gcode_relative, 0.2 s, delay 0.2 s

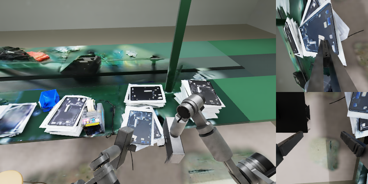R 423 -126 123, 1 7 -100, 100 0 1, 75. L 499 34 107, 64 -30 -71, -65 29 -70, 1. Base. Camera 142 1 754, 75 0 -66, 0 -100 0

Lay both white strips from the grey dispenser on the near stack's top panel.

T1 G91 G1 X0.0 Y0.0 Z0.0 A0.0 B0.0 C0.0 S74.1
T2 G91 G1 X0.0 Y0.0 Z0.0 A0.0 B0.0 C0.0 S0.0
M100 (base) 9.4 -0.5 -0.4
